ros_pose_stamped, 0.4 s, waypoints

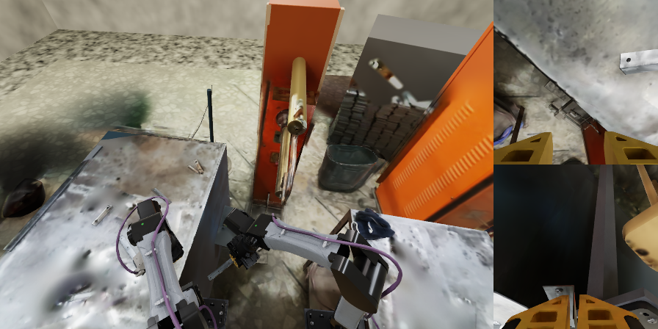R 150 110 65, -12 33 -94, -73 -67 -14, 2. L 143 319 114, 13 6 -99, 70 71 14, 26. Camera -94 67 852, 65 4 -76, 9 -100 2
right_pose: {position: {x: 0.1495, y: 0.1102, z: 0.0648}, orientation: {x: -0.907, y: 0.384, z: 0.119, w: 0.130}}
right_gripper: {position: 0.0020}
left_pose: {position: {x: 0.1434, y: 0.3194, z: 0.1138}, orientation: {x: 0.380, y: 0.922, z: 0.053, w: 0.050}}
left_gripper: {position: 0.0263}

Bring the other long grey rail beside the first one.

right_pose: {position: {x: 0.1830, y: 0.2182, z: 0.0704}, orientation: {x: -0.907, y: 0.380, z: 0.128, w: 0.131}}
right_gripper: {position: 0.0000}
left_pose: {position: {x: 0.1435, y: 0.3195, z: 0.1140}, orientation: {x: 0.381, y: 0.922, z: 0.053, w: 0.050}}
left_gripper: {position: 0.0271}
